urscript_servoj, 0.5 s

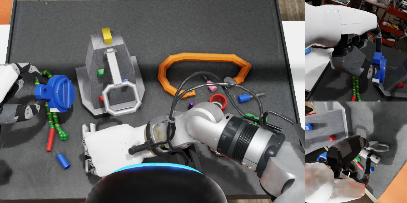R joints -64 -28 66 13 -76 -42 -3, 251 66 52, 25 10 -96, -38 92 0, 29, tips 5 78 183, -5 124 179, -14 82 116, -32 84 115, -51 89 116. L joints -18 42 16 27 13 -35 -37, 350 191 148, 24 -77 -60, -93 -1 -36, 25, tips -2 -77 183, -12 -121 178, -21 -81 116, -38 -83 114, -56 -87 113. Camera 2 17 861, 42 -3 -91, -1 -100 3
servoj([-1.1158, -0.4924, 1.1531, 0.2261, -1.3239, -0.7401, -0.0475]) # right
rq_move(178) # right
set_thumb([0.005, 0.078, 0.183]) # right
set_index([-0.005, 0.124, 0.179]) # right
set_middle([-0.014, 0.082, 0.116]) # right
set_ring([-0.032, 0.084, 0.115]) # right
set_little([-0.051, 0.089, 0.116]) # right
servoj([-0.3146, 0.7336, 0.2792, 0.4690, 0.2290, -0.6049, -0.6385]) # left
rq_move(189) # left
set_thumb([-0.002, -0.077, 0.183]) # left
set_index([-0.012, -0.121, 0.178]) # left
set_middle([-0.021, -0.081, 0.116]) # left
set_ring([-0.038, -0.083, 0.114]) # left
set_little([-0.056, -0.087, 0.113]) # left

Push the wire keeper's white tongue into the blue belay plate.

servoj([-1.1389, -0.4792, 1.1572, 0.2543, -1.3287, -0.7519, -0.0524]) # right
rq_move(186) # right
set_index([-0.005, 0.125, 0.180]) # right
servoj([-0.3183, 0.7374, 0.2821, 0.4768, 0.2308, -0.6100, -0.6359]) # left
rq_move(255) # left
set_index([-0.012, -0.120, 0.178]) # left
